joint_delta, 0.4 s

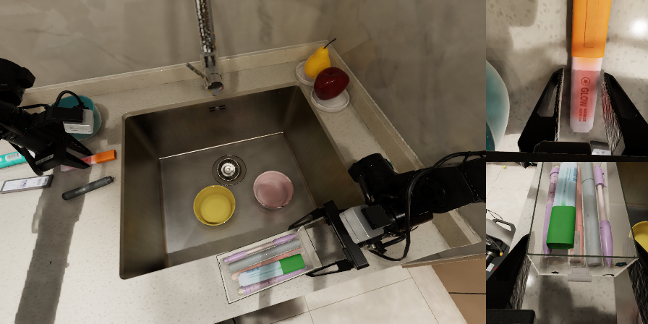R joints 19 115 -67 16 61 -93, 285 -72 28, -29 89 -35, 95 31 0, 70. L joints 14 130 -139 69 -21 85, 476 384 14, 8 -25 -96, -96 -29 0, 29. Camera 228 33 429, 50 0 -87, 0 -100 0

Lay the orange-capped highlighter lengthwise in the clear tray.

R500500500500500500493 L500498504500500500479
